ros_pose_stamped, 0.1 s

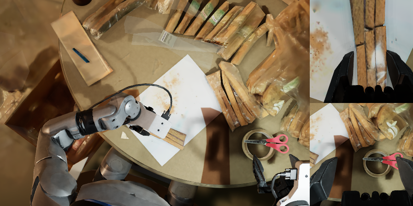R 240 -278 192, 72 33 -61, 37 -93 -7, 84. L 225 28 16, -5 -46 -88, -99 10 1, 45. Camera 148 -12 858, 17 7 -98, 36 -93 0
right_pose: {position: {x: 0.2400, y: -0.2780, z: 0.1918}, orientation: {x: -0.884, y: -0.154, z: -0.427, w: 0.115}}
right_gripper: {position: 0.0840}
left_pose: {position: {x: 0.2248, y: 0.0278, z: 0.0162}, orientation: {x: 0.652, y: -0.719, z: 0.158, w: 0.181}}
left_gripper: {position: 0.0448}

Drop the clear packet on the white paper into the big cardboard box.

right_pose: {position: {x: 0.2400, y: -0.2781, z: 0.1920}, orientation: {x: -0.884, y: -0.154, z: -0.427, w: 0.115}}
left_pose: {position: {x: 0.2245, y: 0.0278, z: 0.0257}, orientation: {x: 0.652, y: -0.719, z: 0.158, w: 0.181}}
left_gripper: {position: 0.0386}
